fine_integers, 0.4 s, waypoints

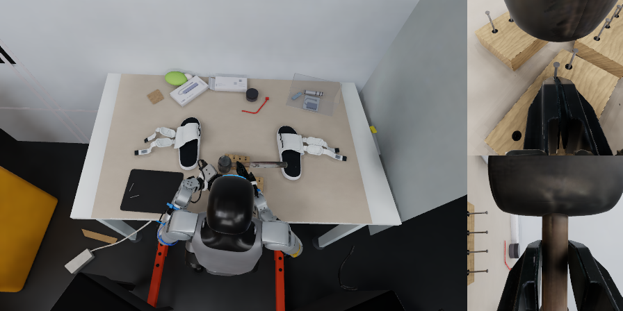R 282 -4 127, 84 53 7, -6 -4 100, 20. L 262 65 42, 57 -67 -47, -76 -65 1, 1. Camera -175 -16 1037, 48 3 -88, 10 -99 2
28167,-421,12661,8475,15444,16591,1963,26165,6450,4170,21592,-9871,12813,68

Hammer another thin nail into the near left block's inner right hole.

28173,-434,12665,8483,15455,16580,0,26119,6246,4048,21434,-9927,12910,0
